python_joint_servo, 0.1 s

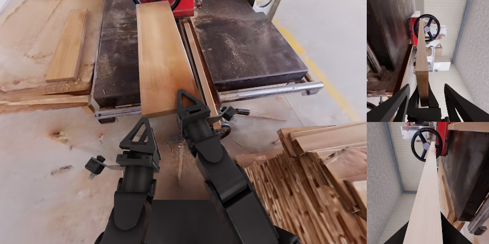R joints 8 -4 32 -116 -81 -19 -7, 485 30 152, 93 36 5, 5 1 -100, 21. L joints -33 2 -19 131 77 7 11, 391 108 157, 100 -4 6, -6 0 100, 49. Torso joints 52. Base. Camera 218 25 481, 50 0 -87, 0 -100 0
right.servo_j([0.133, -0.068, 0.560, -2.023, -1.417, -0.327, -0.126])
right.gripper.move(0.021)
left.servo_j([-0.571, 0.036, -0.339, 2.282, 1.341, 0.117, 0.195])
left.gripper.move(0.049)
torso.move(0.052)
base.move(0.000, 0.000, 0.000)

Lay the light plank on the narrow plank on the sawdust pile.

right.servo_j([0.132, -0.072, 0.561, -2.023, -1.414, -0.327, -0.126])
right.gripper.move(0.000)
